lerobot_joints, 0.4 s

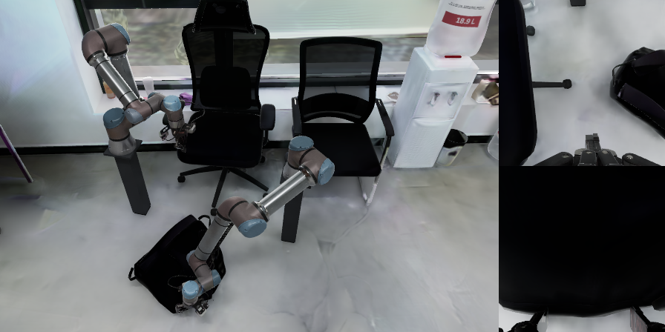R joints -134 18 37 -146 -101 -76, -593 -51 21, 11 15 -98, 55 -83 -7, 87. L joints -28 -98 134 -128 -87 -205, -44 108 657, 3 -5 -100, -100 4 -3, 0. Camera -1384 -542 1920, 71 15 -69, 22 -98 1
{"right_j1.pos": -133.8, "right_j2.pos": 17.6, "right_j3.pos": 37.0, "right_j4.pos": -145.9, "right_j5.pos": -101.0, "right_j6.pos": -76.0, "right_grip.pos": 100, "left_j1.pos": -28.1, "left_j2.pos": -98.0, "left_j3.pos": 134.1, "left_j4.pos": -128.3, "left_j5.pos": -86.9, "left_j6.pos": -205.4, "left_grip.pos": 0}

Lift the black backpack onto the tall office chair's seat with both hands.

{"right_j1.pos": -132.6, "right_j2.pos": 14.7, "right_j3.pos": 37.6, "right_j4.pos": -142.8, "right_j5.pos": -101.4, "right_j6.pos": -72.8, "right_grip.pos": 100, "left_j1.pos": -50.6, "left_j2.pos": -81.7, "left_j3.pos": 137.8, "left_j4.pos": -147.2, "left_j5.pos": -82.4, "left_j6.pos": -243.2, "left_grip.pos": 0}
